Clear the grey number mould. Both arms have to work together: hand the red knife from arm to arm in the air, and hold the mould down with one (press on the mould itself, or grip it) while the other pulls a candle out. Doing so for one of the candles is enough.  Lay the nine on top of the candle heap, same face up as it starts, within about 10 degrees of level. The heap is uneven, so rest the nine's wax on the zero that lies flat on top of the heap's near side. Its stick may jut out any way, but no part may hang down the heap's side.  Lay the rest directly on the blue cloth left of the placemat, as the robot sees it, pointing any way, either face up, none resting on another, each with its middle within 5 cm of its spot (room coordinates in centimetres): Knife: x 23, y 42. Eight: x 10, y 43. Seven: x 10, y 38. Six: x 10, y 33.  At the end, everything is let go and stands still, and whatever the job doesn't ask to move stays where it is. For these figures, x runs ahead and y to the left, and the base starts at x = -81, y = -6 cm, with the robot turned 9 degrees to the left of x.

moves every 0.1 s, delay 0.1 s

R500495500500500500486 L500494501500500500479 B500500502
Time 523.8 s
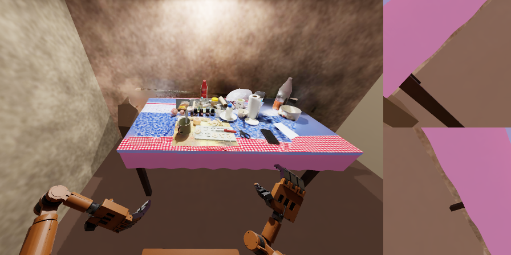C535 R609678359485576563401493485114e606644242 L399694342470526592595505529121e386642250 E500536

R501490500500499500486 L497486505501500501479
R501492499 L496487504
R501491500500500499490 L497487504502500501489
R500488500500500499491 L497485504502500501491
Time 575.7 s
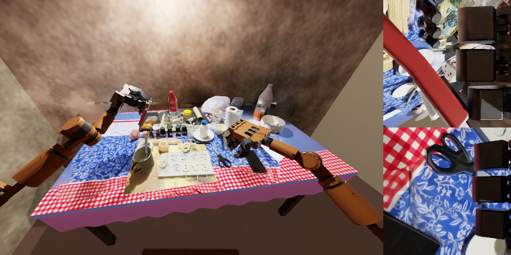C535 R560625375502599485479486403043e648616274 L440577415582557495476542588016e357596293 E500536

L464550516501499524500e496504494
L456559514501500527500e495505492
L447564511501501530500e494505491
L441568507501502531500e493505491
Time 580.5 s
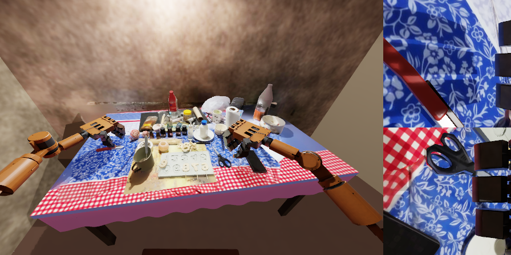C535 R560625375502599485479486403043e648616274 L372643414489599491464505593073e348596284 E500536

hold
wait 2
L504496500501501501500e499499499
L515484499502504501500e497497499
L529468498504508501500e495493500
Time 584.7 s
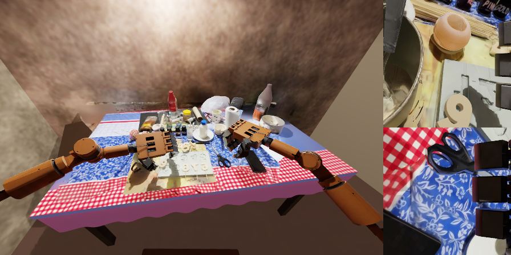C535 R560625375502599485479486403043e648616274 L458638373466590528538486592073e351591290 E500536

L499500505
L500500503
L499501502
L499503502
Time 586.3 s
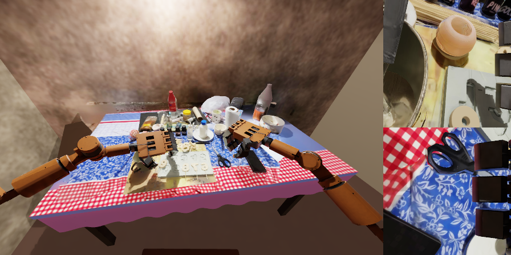C535 R560625375502599485479486403043e648616274 L456640377467590528538486592073e353594291 E500536

L501503499
L500503500
L500502500
hold
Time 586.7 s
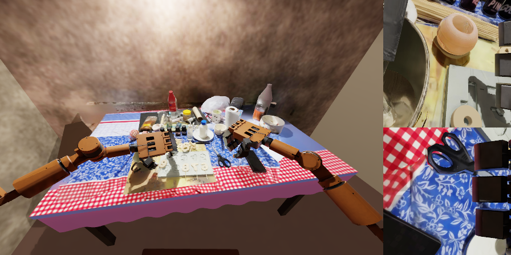C535 R560625375502599485479486403043e648616274 L456642377466590528538486592073e354595290 E500536

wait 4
L501506500500499500500
L501512500
L501508500
L501507498
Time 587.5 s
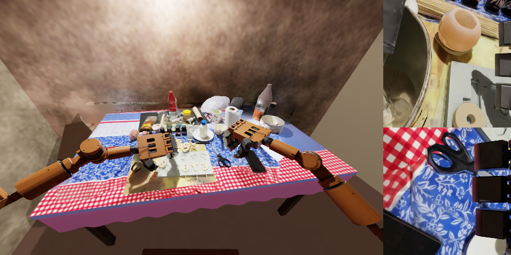C535 R560625375502599485479486403043e648616274 L457645377466590527537486592073e355597290 E500536

L500507499
L500505500
L501503500
L501502500500500500494
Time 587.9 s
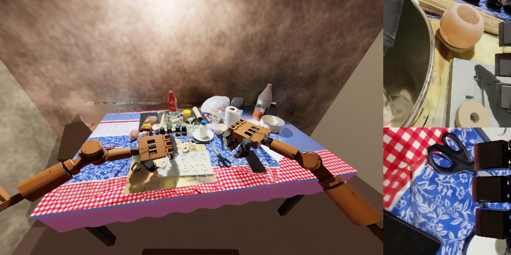C535 R560625375502599485479486403043e648616274 L457647377466590528537486592073e355598289 E500536

L500502500500500500494
L500502501500500500495
L500502501500500500493
L499501500500500500495
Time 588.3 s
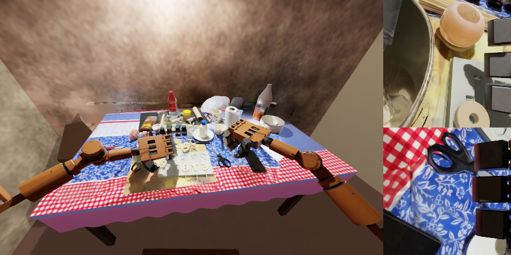C535 R560625375502599485479486403043e648616274 L457647377466590527537486592059e356599289 E500536

L499500499500500500493
L499500499500500500496
L499500500500500500495
hold
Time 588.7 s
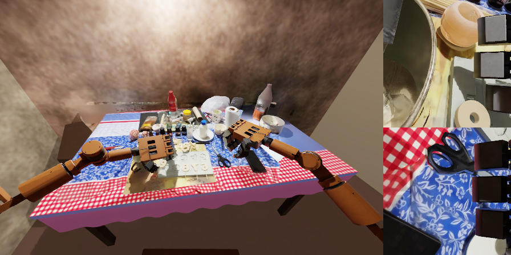C535 R560625375502599485479486403043e648616274 L457647377466590527537486592047e356599289 E500536

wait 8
L500498501
L500497501
L500494500
L500491500
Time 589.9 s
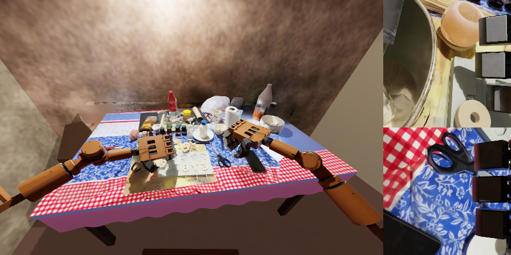C535 R560625375502599485479486403043e648616274 L457647377467590527537486592047e355598289 E500536

L500488501
L500486501
L499485501
L499485501
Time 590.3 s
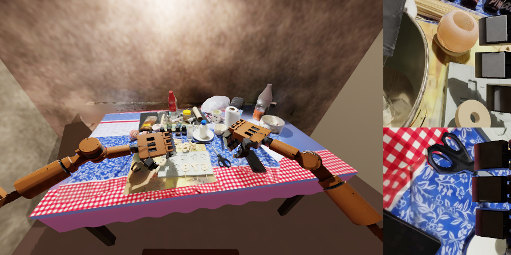C535 R560625375502599485479486403043e648616274 L457643377467590527537486592047e354595290 E500536

L500486501
L500488501
L500494501
hold
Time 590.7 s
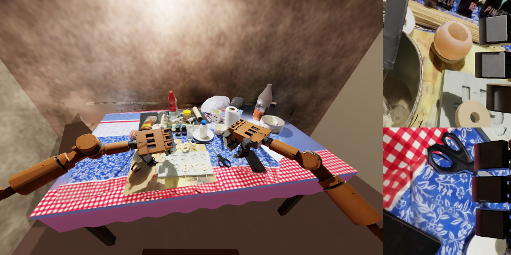C535 R560625375502599485479486403043e648616274 L457637377467590527537486592047e352591292 E500536

hold
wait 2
L502498503501499500500e501500501
L508494512502497498500e506502504
L516487524504494495500e513504508
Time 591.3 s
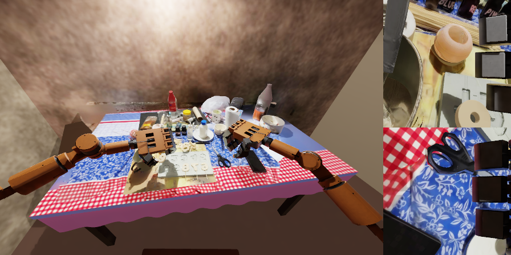C535 R560625375502599485479486403043e648616274 L457636378466590527536486592047e352591292 E500536

L522482533505491492500e520507512
L526478540506488491500e527509514
L528476546506485490500e533510516
L528476548506483490500e539510517
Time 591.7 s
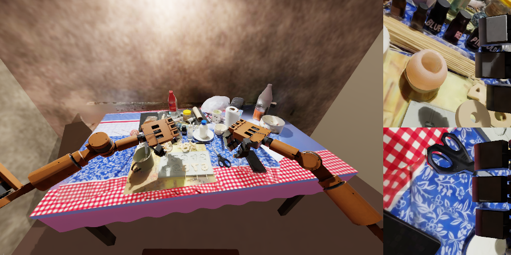C535 R560625375502599485479486403043e648616274 L467629394472591530519474595047e363594297 E500536

L524480548504480490500e543509516
L522484544502478491500e548507515
L519489539501477494500e551506513
L521500526495478493500e554505510
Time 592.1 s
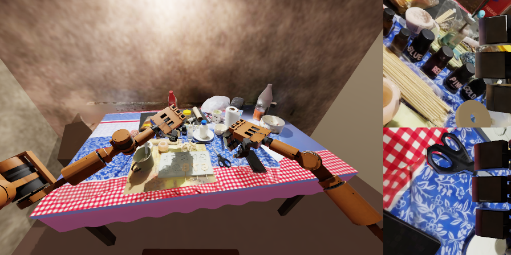C535 R560625375502599485479486403043e648616274 L476621414474592528485467593047e382598304 E500536

L517506518495478496500e555502507
L515513507492479498500e554499504
L514518496490479501500e553497501
L515522486489482502500e550495498
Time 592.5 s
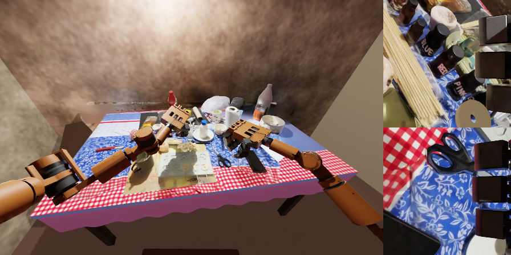C535 R560625375502599485479486403043e648616274 L482625421470595510454476586047e404598306 E500536

L514522478488485503500e545494496
L514521472488487504500e541494494
L512519471489489504500e535493494
L510515473490492504500e529494494
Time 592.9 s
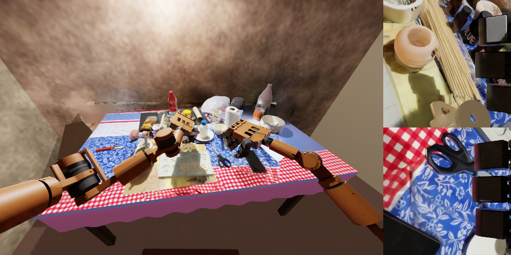C535 R560625375502599485479486403043e648616274 L487634411465593487437487576047e422596305 E500536

L507510479493495503500e520495495
L505506487496497502500e512497497
L502502495e506498499
hold
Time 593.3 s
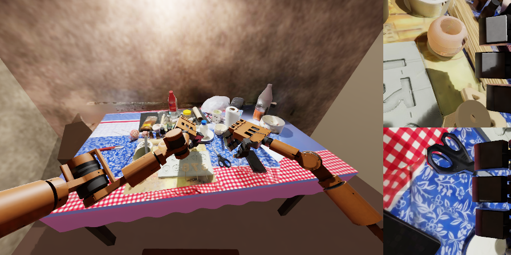C535 R560625375502599485479486403043e648616274 L489638404462589476432491573047e430595303 E500536

hold
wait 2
L501506501
L502512502
L502510501
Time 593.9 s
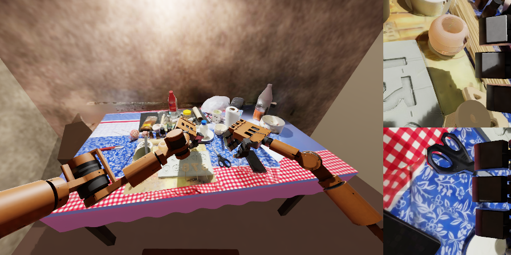C535 R560625375502599485479486403043e648616274 L489639404463589475432491572047e431594303 E500536

L502507500
L500507500
L500505500
L500503500
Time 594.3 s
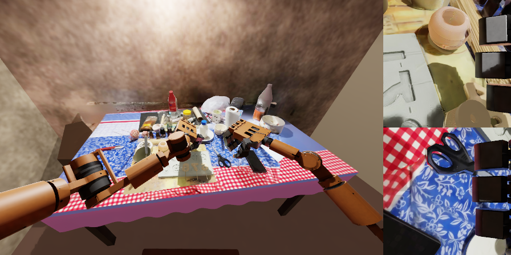C535 R560625375502599485479486403043e648616274 L490642404462589475432491572047e432594302 E500536

L500502500500501500508
L501501500500501500508
L501500500
hold
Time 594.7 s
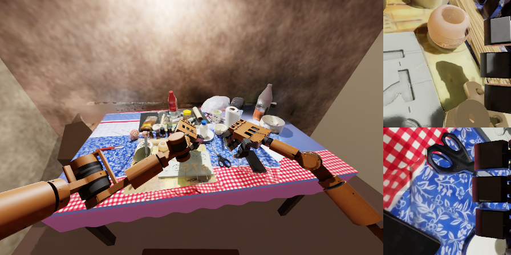C535 R560625375502599485479486403043e648616274 L490643405462589476432491573053e432595302 E500536

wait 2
L500499499500500500511
L500498500500500500511
L498496501500499500508
L497494502500499500508
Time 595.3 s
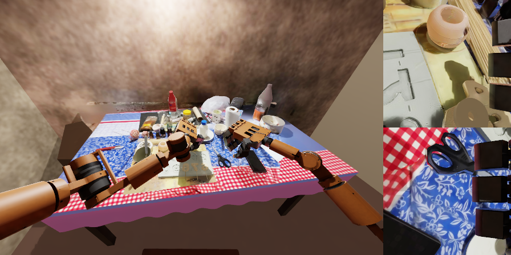C535 R560625375502599485479486403043e648616274 L490642404462589476432491573067e432595302 E500536

L498490501500500500508
L500487500500500500508
L500491500
L500491500500500499514
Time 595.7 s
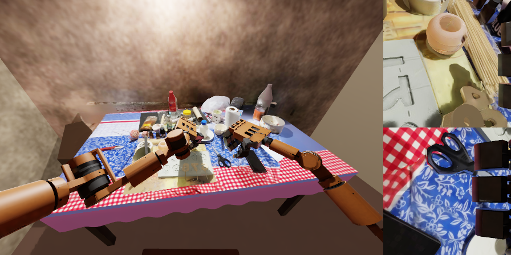C535 R560625375502599485479486403043e648616274 L489639405462589476432491573077e431594303 E500536

L500487500500500500513
L500486500
L500486500
L500491500
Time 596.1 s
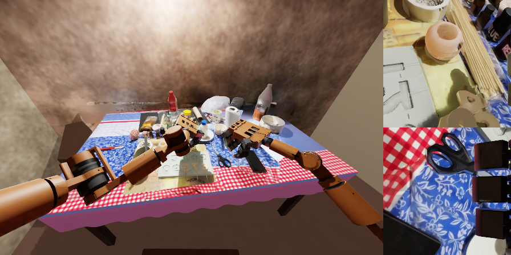C535 R560625375502599485479486403043e648616274 L489634405462589476432491573090e431593304 E500536

L500497500
hold
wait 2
L499498500501500499500e496502500
L499495499505501498500e489506501
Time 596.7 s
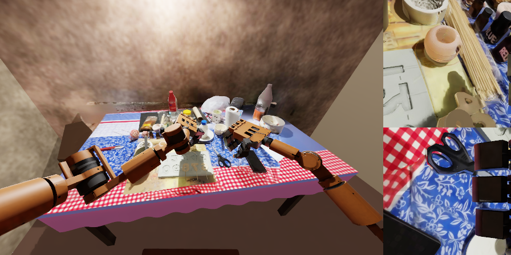C535 R560625375502599485479486403043e648616274 L489632405462589476432491573090e430592304 E500536

L500492495509502497500e479511502
L501492489511504496500e471514501
L504496479512507495500e464516500
L507502465512510494500e458516499
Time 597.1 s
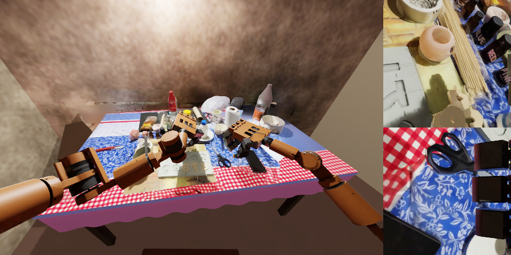C535 R560625375502599485479486403043e648616274 L491628401468594490435485574090e420597305 E500536

L510509452509513493500e456515497
L508517443505514493500e457514495
L506521438502514492500e460511494
L504521440500513493500e466508494
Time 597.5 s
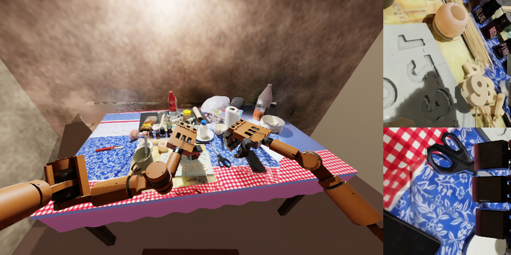C535 R560625375502599485479486403043e648616274 L495633380479598506448484584090e403603304 E500536

L500517451499510495500e474505494
L500511470499505497500e485503496
L499504488e495501499
L499501498
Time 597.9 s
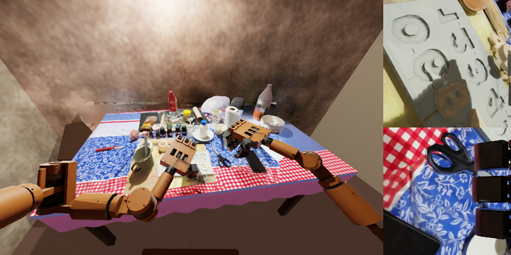C535 R560625375502599485479486403043e648617274 L496639362487599507458488590090e394605302 E500536

hold
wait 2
R492506503e495502502
R471521509499501501500e482507510
R447536513e467512517
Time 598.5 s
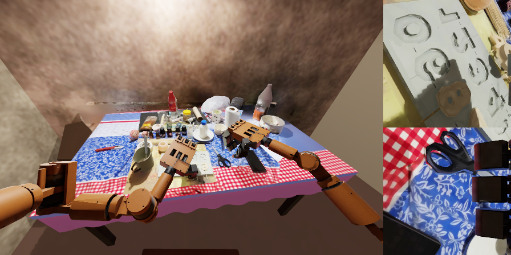C535 R558628376502599485478486403043e646617275 L496639362487599507458488590090e393605301 E500536

R433541511e458513520
R433536505502498500500e460510518
R454522500503498499500e473506511
R479507499e488502505
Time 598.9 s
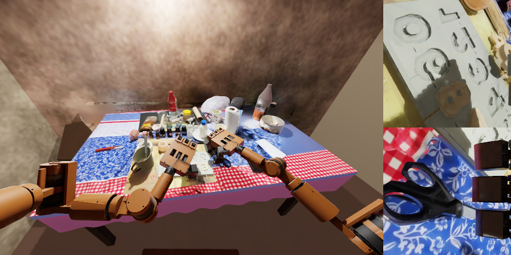C535 R532643379501599485480486403043e632622282 L495639362487599507457488590090e393605301 E500536

R496501501
R501500500
hold
hold
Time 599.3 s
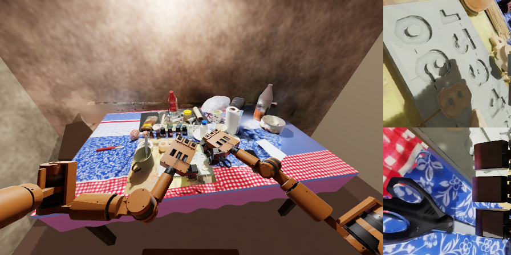C535 R529644379501599486480486403043e630622283 L496639362487599507457488590090e393605301 E500536

hold
hold
R503504501 L497503500500501500500
R505507500 L494506500
R506507500 L493506500500501500500
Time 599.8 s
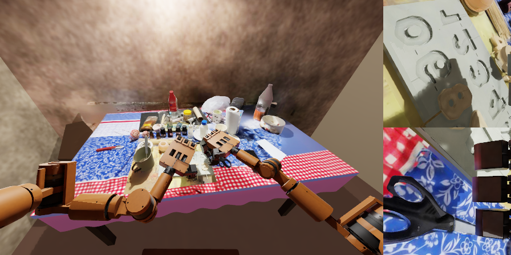C535 R530645379501599486480487403043e631622283 L495640362487599507458488590090e392605301 E500536

R505506500 L496504499
R502505501 L496505500
R500504500 L496506501
R500503500 L496505501
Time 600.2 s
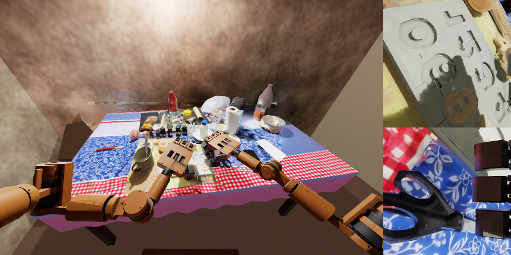C535 R531648379501599486480487403043e633620283 L493641362488599507459488590090e390605301 E500536

R500503500 L496504500
R500503500 L497504500
R500502500 L498504500
R501502500 L499503500
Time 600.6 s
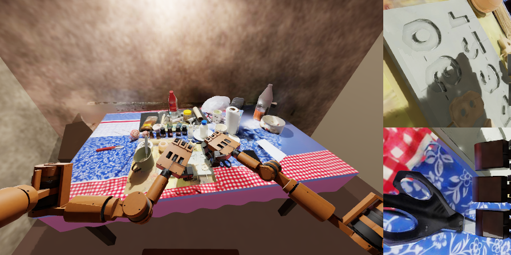C535 R531649380501599486480487403043e634620284 L491643362488599507459488590090e389606300 E500536

R500503500 L499504500
R500504500 L499504500
R500503500 L500503500
R500502500e497503498 L500503500
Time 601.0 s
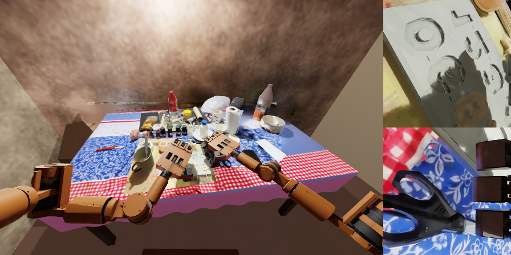C535 R531649380501599486480487403042e634619284 L491645362488599507459488590090e388606300 E500536

R500502500e497503498 L500502500
R499503498 L501502499
R500503499 L502501499
R500503499 L501502499
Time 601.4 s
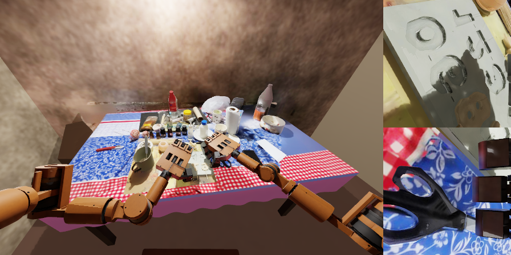C535 R532650380502599488480488403043e634620284 L491646362487599507459488590090e389606299 E500536

R500503499 L501501500
R500503500 L501501500
R500502500
R500503499 L500501500
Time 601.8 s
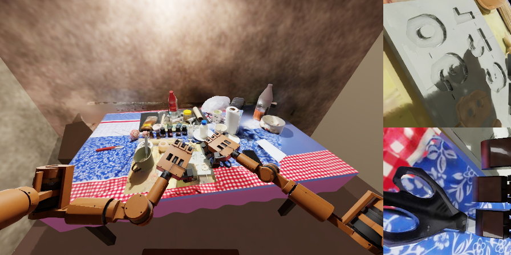C535 R532651380502599488480488403042e634619284 L491646362487599507459488590090e389607299 E500536

R500503500 L500502500
R500502500
R500502499
L500501500
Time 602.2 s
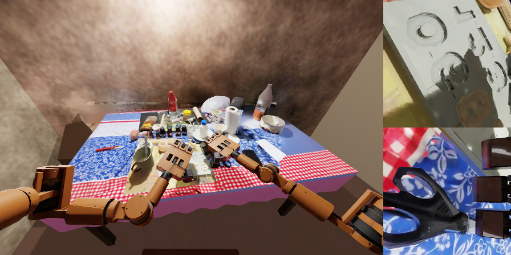C535 R531651380501599487480488403042e635619285 L491647362487599507458488590090e389607299 E500536

hold
hold
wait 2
L500501501
L500500502
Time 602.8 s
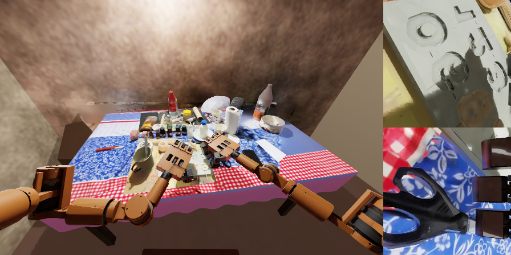C535 R531651380501599487480488403042e635619285 L491647362487599507459488590090e389607299 E500536

L499500502
L499500502
L499500503
L500500503
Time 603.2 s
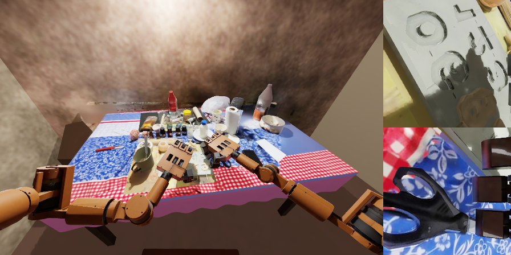C535 R531651380501599487480488403042e635619285 L491647362487599507459488590090e389607299 E500536

L500501501
L500502500
L500502499
L500502499
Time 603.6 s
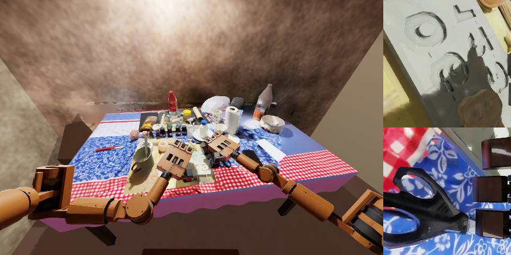C535 R531651380501599487480488403042e635619285 L491648363487599507459488590090e389607299 E500536

L500502499
L500502499
hold
hold
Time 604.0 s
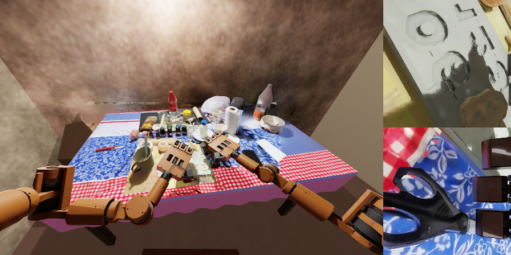C535 R531651380501599487480488403042e635619285 L491648363487599507459488590090e389607299 E500536

hold
hold
L500499502
L500497503
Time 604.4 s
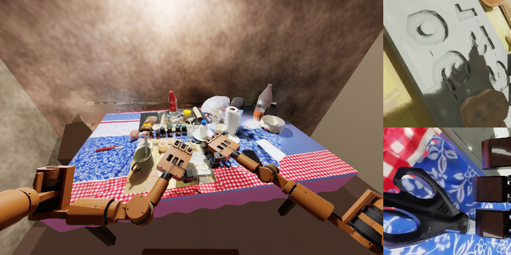C535 R531651380501599487480488403042e635619285 L491648362487599507459488590090e389607299 E500536

L501499501
L503502499
L505501499
L505500500
